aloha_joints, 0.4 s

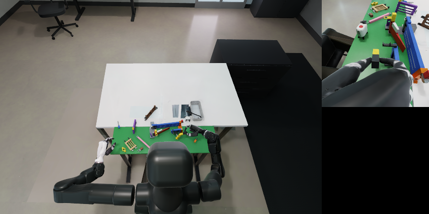R joints -26 -28 -3 -9 -16 19 62, 425 -176 119, -11 82 -57, 99 15 2, 13, tips 3 95 165, 2 130 184, -10 96 122, -27 101 119, -48 106 117. L joints -14 84 -66 -20 -13 -16 68, 359 342 171, 63 -70 -35, 71 32 63, 26, tips -4 102 164, -3 148 172, 7 110 114, 24 113 115, 42 111 114. Camera -88 40 1249, 56 -3 -83, -4 -100 1
[-0.252, 1.469, -1.146, -0.349, -0.233, -0.287, 1.180, 0.28, -0.004, 0.102, 0.164, -0.003, 0.148, 0.172, 0.007, 0.110, 0.114, 0.024, 0.113, 0.115, 0.042, 0.111, 0.114, -0.447, -0.486, -0.054, -0.157, -0.277, 0.339, 1.082, 0.14, 0.003, 0.095, 0.165, 0.002, 0.130, 0.184, -0.010, 0.096, 0.122, -0.027, 0.101, 0.119, -0.048, 0.106, 0.117]

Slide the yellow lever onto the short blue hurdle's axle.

[-0.252, 1.469, -1.146, -0.349, -0.233, -0.287, 1.180, 0.34, -0.004, 0.102, 0.164, -0.003, 0.147, 0.172, 0.007, 0.110, 0.114, 0.024, 0.113, 0.115, 0.042, 0.111, 0.114, -0.451, -0.491, -0.050, -0.159, -0.286, 0.352, 1.079, 0.00, 0.003, 0.094, 0.165, 0.002, 0.130, 0.184, -0.010, 0.096, 0.122, -0.027, 0.101, 0.119, -0.048, 0.106, 0.117]
